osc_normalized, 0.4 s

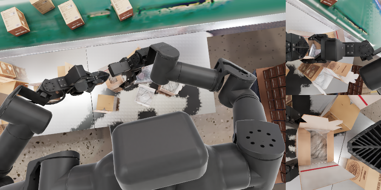R 316 114 58, -17 54 -82, 95 30 0, 69. L 303 144 202, 22 -68 -70, -95 -30 -1, 0. Camera 159 6 994, 6 0 -100, -13 -99 -1

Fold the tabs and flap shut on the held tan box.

[0.000, 0.000, 0.000, 0.000, 0.000, 0.000, -0.17, -0.278, -0.075, -0.002, 0.001, 0.000, 0.000, 1.00]
